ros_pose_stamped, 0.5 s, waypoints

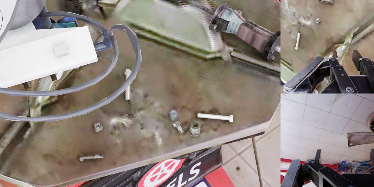R 351 -437 -99, 49 1 -87, 0 100 1, 88. L 408 456 96, 15 2 -99, -75 65 -11, 33. Camera 13 55 810, 50 31 -81, 53 -85 1
right_pose: {position: {x: 0.3509, y: -0.4372, z: -0.0994}, orientation: {x: -0.001, y: 0.967, z: 0.004, w: 0.254}}
right_gripper: {position: 0.0876}
left_pose: {position: {x: 0.4078, y: 0.4561, z: 0.0957}, orientation: {x: -0.418, y: 0.905, z: -0.025, w: 0.073}}
left_gripper: {position: 0.0334}

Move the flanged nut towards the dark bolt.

left_pose: {position: {x: 0.4396, y: 0.3826, z: 0.0641}, orientation: {x: -0.596, y: 0.803, z: -0.001, w: -0.002}}
left_gripper: {position: 0.0332}
